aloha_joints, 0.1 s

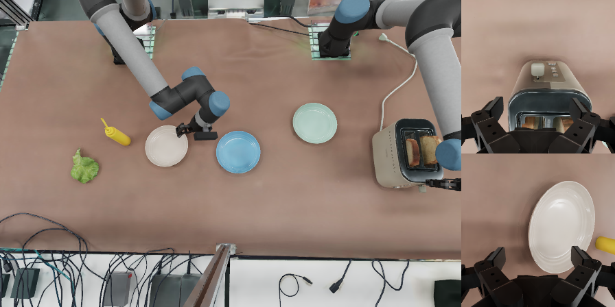R joints -145 -56 92 -111 -122 26, 489 -180 84, 12 -56 -82, 19 -80 57, 85. L joints -176 -44 44 -78 -88 7, 732 726 227, -20 1 -98, -6 -100 0, 85. Camera 824 43 1046, -25 -4 -97, 1 100 -4
[-3.064, -0.771, 0.772, -1.367, -1.539, 0.131, 1.00, -2.533, -0.971, 1.601, -1.942, -2.122, 0.454, 1.00]

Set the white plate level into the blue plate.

[-3.064, -0.771, 0.772, -1.367, -1.539, 0.131, 1.00, -2.517, -0.951, 1.594, -1.954, -2.132, 0.455, 1.00]
